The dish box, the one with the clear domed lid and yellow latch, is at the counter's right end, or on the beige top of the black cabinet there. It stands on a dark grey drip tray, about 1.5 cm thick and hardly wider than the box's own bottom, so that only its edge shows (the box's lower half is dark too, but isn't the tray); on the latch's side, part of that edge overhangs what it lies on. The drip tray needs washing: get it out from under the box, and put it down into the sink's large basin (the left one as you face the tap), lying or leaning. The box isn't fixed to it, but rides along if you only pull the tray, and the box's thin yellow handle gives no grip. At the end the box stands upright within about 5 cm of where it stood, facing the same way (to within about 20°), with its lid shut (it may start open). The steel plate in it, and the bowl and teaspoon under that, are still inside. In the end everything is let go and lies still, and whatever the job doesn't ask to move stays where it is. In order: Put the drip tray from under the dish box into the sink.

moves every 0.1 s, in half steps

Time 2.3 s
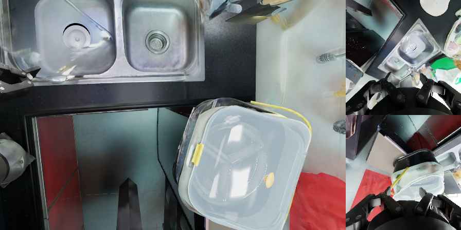C602 R555612159562557555434500575087 L449613269533589531432500573087

R470504505491492495500 L511508497508508494500
R442508512483486489500 L524516492519516488500
R393512520465468476500 L555532486535532478500
R371510524457458467500 L579542481546542472500
R368508532448446465500 L612558474557552469500
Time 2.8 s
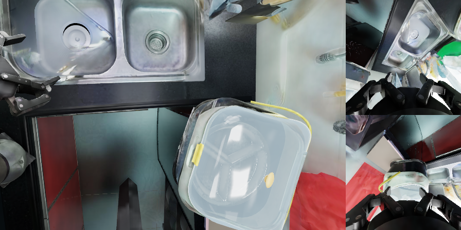C602 R537614162560559554422526557087 L460619267552575541448491585087

R386504536447444466500 L631562469563556468500
R414504551444440472500 L643566456566556471500
R428508562440440476500 L637562451564554475500
R463506545460462487500 L591542462542534485500
R472510553460462490500 L581538455546534486500
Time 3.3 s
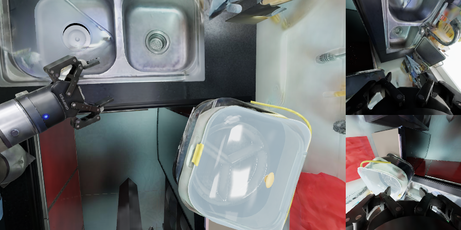C602 R520615173550570551416554507087 L487631258580543542476459588087

R478516562454458490500 L578532447549534486500
R479514557460462493500 L571538448548532490500
R488518560457462496500 L565532446548528490500
R497512535476478499500 L538518462532518492500
R495520567459462497500 L562530440549526489500
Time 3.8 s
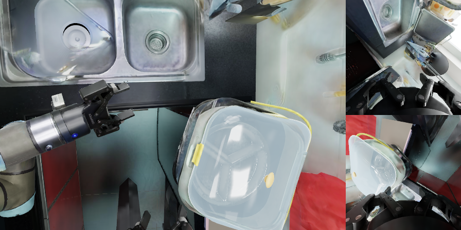C602 R517618185540582540422554468087 L501637247592521534489432572087

R497512535477478498500 L537514464532516492500
R505522568458462501500 L562536437549524489500
R505516538476478502500 L537518461531516491500
R513524570459464503500 L563540433550524484500
R521532577453458503500 L568546422559526476500
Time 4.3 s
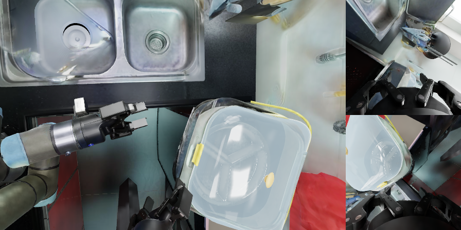C602 R518623198532591526434541437087 L513643235597502522491412547087

R536540611434442506500 L590578393578530467500
R541542605437442506500 L575578400570526464500
R545536598442446503500 L564572409563522463500
R538526571456460500500 L542550435544514470500
R526520552469472498500 L528536455532508478500
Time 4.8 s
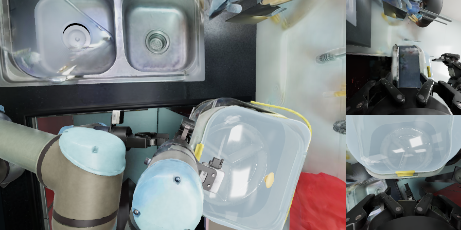C602 R526630218525597496463506407087 L527657216596472499472404506087

R511510524486486500500 L512516481514504491500
R505504513494494500500 L505508491506502497500
hold
hold
hold
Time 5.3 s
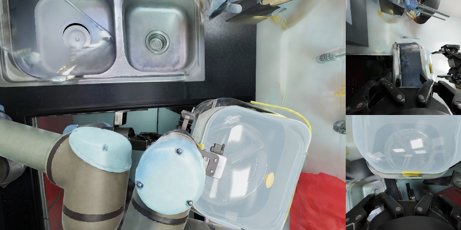C602 R528631221525596491469500405087 L529659214595469496469405501087

hold
R506504497 L520498494500502497500
R510506493 L538498486500504494500
R515508490 L556500481500506492500
R515504490 L557502483498506493500
R517504488 L546498486500504494500
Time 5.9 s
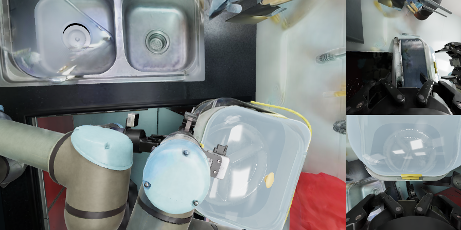C602 R530633219525596491469499405087 L538658211593464493464407503087

R515506490 L532490489
R517506488 L515484495
R515506490 L511476497
R525502488 L506484500
R534500488 L503492500
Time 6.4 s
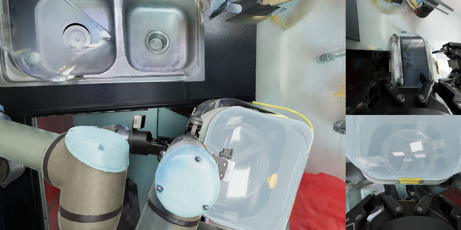C602 R534634217525596491469499405087 L541655210593463493463407503087

R543500486
R545500485
R545500485
R542500485
R525500491
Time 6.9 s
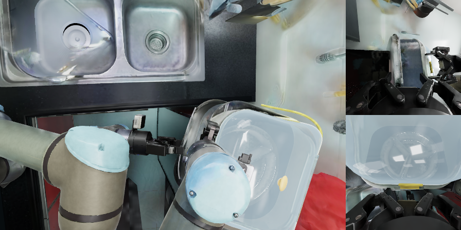C602 R544634214525596491469500405088 L541655210593463493463407502087

R511500494
hold
hold
L503514500502504516488
L507526498504506534488
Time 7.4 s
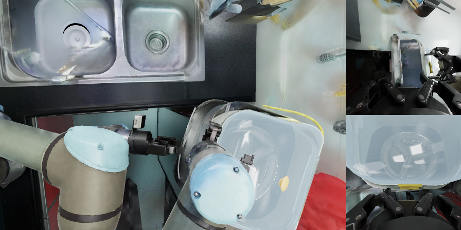C602 R544634213525596491469500405088 L542656210593465492465406502087

L513540498506508549466
L518542498506508555477
L518540498506508549460
L514530500504506539467
L507516498502504521460
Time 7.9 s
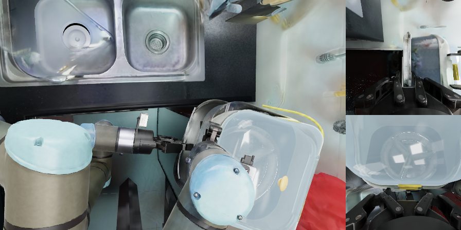C602 R544634213525596491469500405088 L545665209599503486503400499034

L503506500500502508460
L500500500501500501472
L499498501500500500483
L499500501500500500483
L500500500500500500483
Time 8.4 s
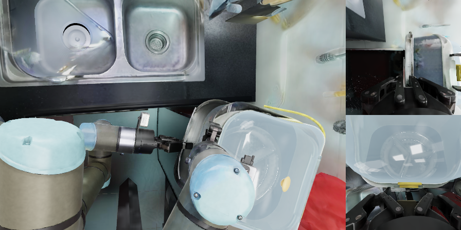C602 R544634213525596491469500405088 L546665209599506485506400498016

hold
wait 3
R496502502 L480498506
R492502503 L462498514
R487504505 L441498524
R485504505 L436496530
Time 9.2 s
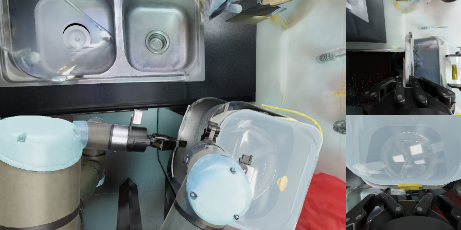C602 R543634214525596492468500405088 L539665212599506485506400498017

R485504505 L425496536500500503490
R485504505 L419494539
R487506505 L418494541
R487506505 L419496539
R492506503 L416492542502500504490
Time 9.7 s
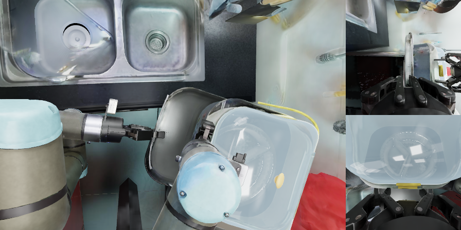C602 R540635215526596492468500405088 L521664220599507485507400498017

R496504502 L415488546502500507490
R499504501 L412482549503500508490
R499504501 L414482551503500508490
R499504501 L412482552505500513490
L414482554503500514490
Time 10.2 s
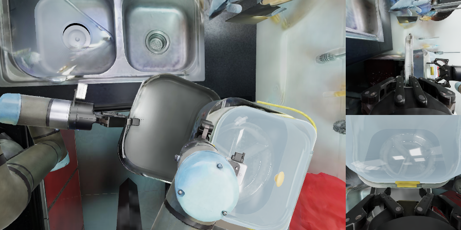C602 R540635215526596491468500405088 L502660231598515485515401495016

L414480556505500518490
L416480561506500520490
R500504500 L409484565506488525490
R500508500 L403486568506478525490
R497512500 L393490570505464530490
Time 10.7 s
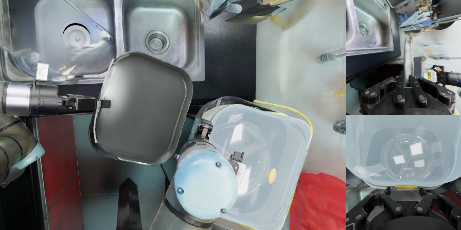C602 R540636215525596491468500405088 L482657245594533495532406493016

R496514502 L390492575504460531490
R478504506 L389496574502456532490
R461494512 L391500578504456534490
R447466516 L393506575499460530490
R447444516 L398512577497462527490
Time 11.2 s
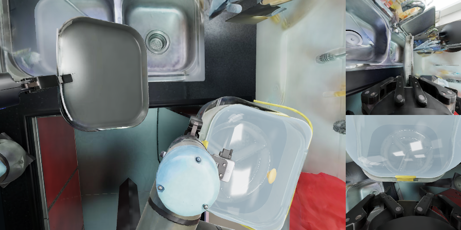C602 R533634217525596491468500405088 L457656262580555524555417506016

R454438511 L402518575492464523490
R461448510 L405520575494464524490
R479472505 L403522576491464524490
R492486503 L403524576491464524490
L403524576491464524490
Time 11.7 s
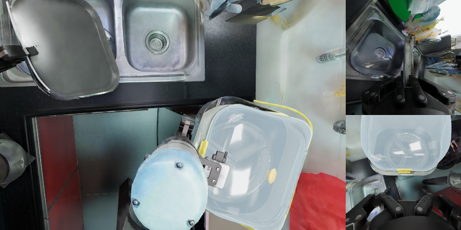C602 R527626218525596491469500405088 L436661280559570540565429528016

L405526575494464524490
L427524557491466524490
L446524540488466524490
L482522513482468525490
L501524499481470526490
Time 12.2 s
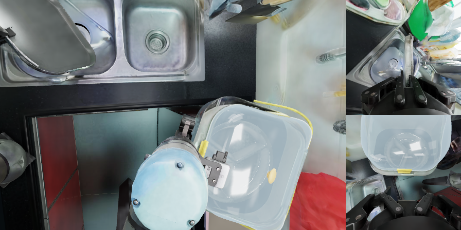C602 R527626218525596491469500405088 L423666289532583545567446552016

L518520487482476522490
L517516485486478517490
L511508491492488509490
L504504496496494504490
hold
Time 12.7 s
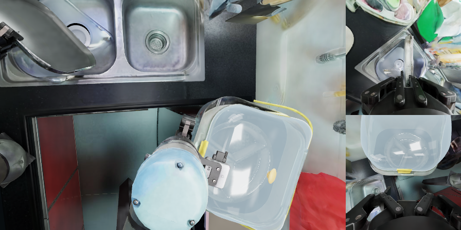C602 R527626218525596491469500405088 L425669287519589541565457563016

hold
hold
hold
L507526507495498511490
L513550512487498523490
L520578519480496536490
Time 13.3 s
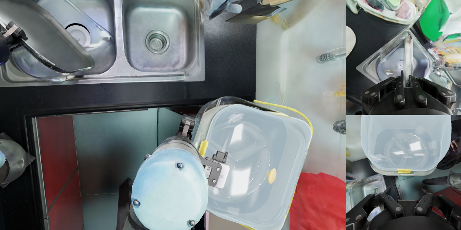C602 R527626218525596491469500405088 L427674289510592537568467566016

L520584519477496539490
L516582515478498535490
L510576510481500526490
L506570505484500517490
L504572504485500516490
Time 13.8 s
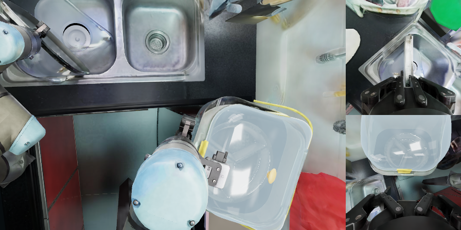C602 R527626218525596491469500405088 L430692292488597522571493570016

L502556504489500512490
L499544501492500509490
L496526499
L497522497
L496512496499500501533
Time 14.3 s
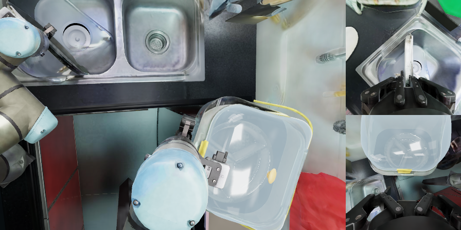C602 R527626218525596491469500405088 L430700292484597518572499570016

L496508496499500501533
L493502493499500501533
L491500492500500500525
L490478490500500500513
L490458490
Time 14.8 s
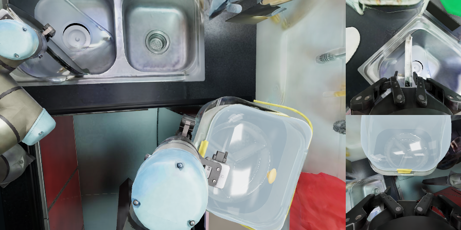C602 R527626218525596491469500405088 L428698290483597518572500570049

L491436492
L490432490
L484416485
L477404478
L480414478
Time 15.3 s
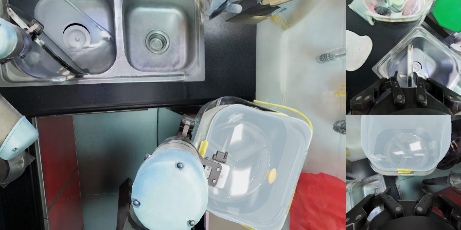C602 R527626218525596491469500405088 L425680287483597518572500570049

L484432482
L491468492
L497484497
hold
hold
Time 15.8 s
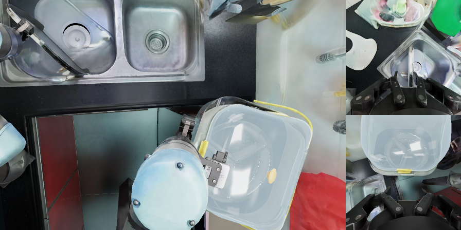C602 R527626218525596491469500405088 L424674286483597518572500570049

hold
hold
hold
hold
hold
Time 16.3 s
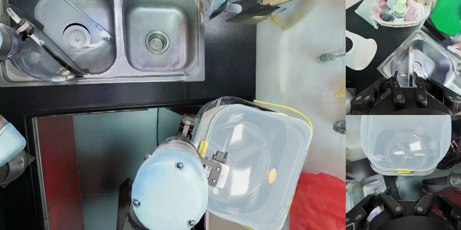C602 R527626218525596491469500405088 L424674286483597518572500570049

hold
hold
hold
hold
hold
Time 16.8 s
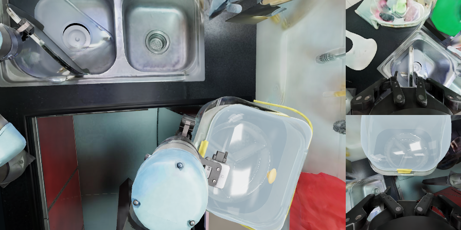C602 R527626218525596491469500405088 L424674286483597518572500570049

done
